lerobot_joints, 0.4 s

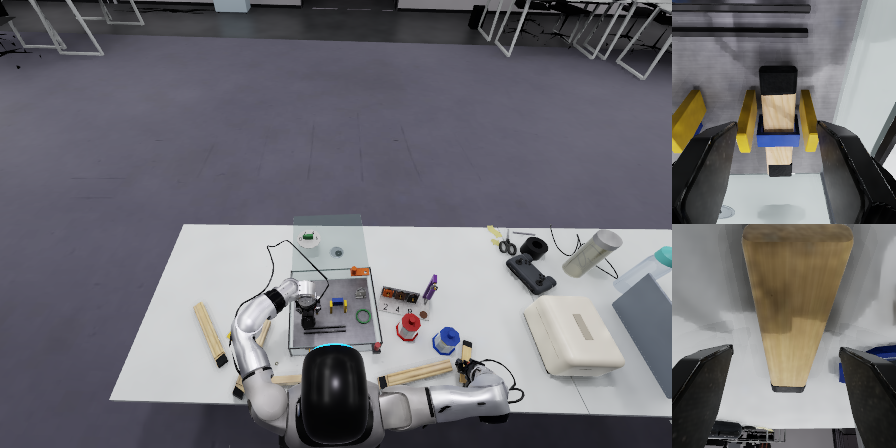R joints -18 -107 88 6 -61 1 -16, 149 -430 20, 43 -18 -88, 39 92 0, 54. L joints -89 40 -89 20 9 -41 -68, 314 72 88, 12 1 -99, -4 100 0, 42. Camera -108 13 1027, 65 -3 -76, -3 -100 2
{"right_j1.pos": -17.5, "right_j2.pos": -106.9, "right_j3.pos": 87.6, "right_j4.pos": 6.2, "right_j5.pos": -60.8, "right_j6.pos": 0.6, "right_j7.pos": -15.6, "right_grip.pos": 64, "left_j1.pos": -89.2, "left_j2.pos": 39.7, "left_j3.pos": -89.2, "left_j4.pos": 20.2, "left_j5.pos": 9.4, "left_j6.pos": -40.9, "left_j7.pos": -68.1, "left_grip.pos": 49}

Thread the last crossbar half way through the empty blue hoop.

{"right_j1.pos": -18.0, "right_j2.pos": -105.1, "right_j3.pos": 87.2, "right_j4.pos": 7.7, "right_j5.pos": -60.9, "right_j6.pos": 0.3, "right_j7.pos": -15.0, "right_grip.pos": 63, "left_j1.pos": -89.2, "left_j2.pos": 39.7, "left_j3.pos": -89.2, "left_j4.pos": 20.2, "left_j5.pos": 9.4, "left_j6.pos": -40.9, "left_j7.pos": -68.1, "left_grip.pos": 50}
